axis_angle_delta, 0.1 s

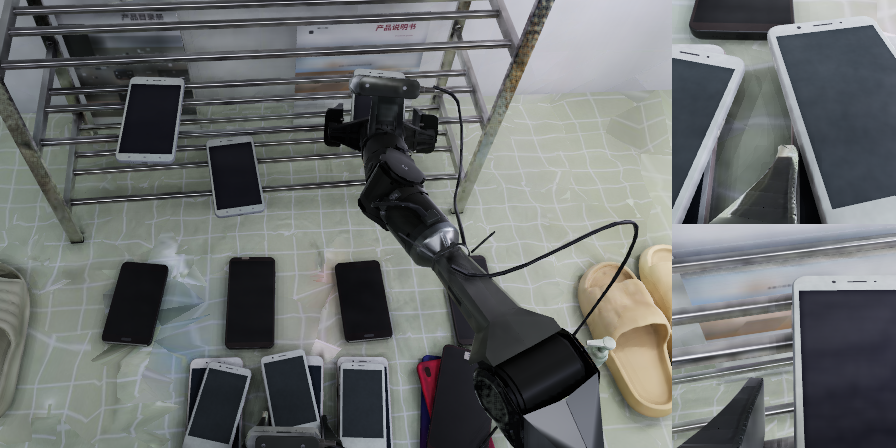R 598 -160 230, 89 -14 -44, -15 -99 1, 100. L 230 -15 27, 87 -10 -49, -11 -99 1, 77. Camera -2 5 903, 53 -11 -84, -10 -99 6

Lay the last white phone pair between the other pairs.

right position: 0.0 0.0 0.0; rotation: -0.38 0.02 0.93 0.1; gripper: 10.1
left position: 0.0 1.1 -1.2; rotation: 0.76 -0.63 0.12 3.2; gripper: 6.1
